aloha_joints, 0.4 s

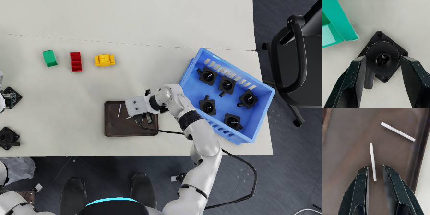R joints -74 -44 73 35 26 -3 67, 296 -81 15, -14 50 -85, 97 24 -2, 15. L joints -63 58 -33 43 -44 64 -20, 356 303 31, 41 -2 -91, -6 -100 0, 39. Camera 141 3 860, 20 -19 -96, -6 -98 18
[-1.095, 1.009, -0.571, 0.751, -0.771, 1.117, -0.341, 0.47, -1.284, -0.770, 1.277, 0.620, 0.453, -0.052, 1.166, 0.19]

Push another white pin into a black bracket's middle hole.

[-1.095, 1.009, -0.571, 0.751, -0.771, 1.117, -0.341, 0.49, -1.267, -0.737, 1.265, 0.705, 0.463, -0.126, 1.177, 0.18]
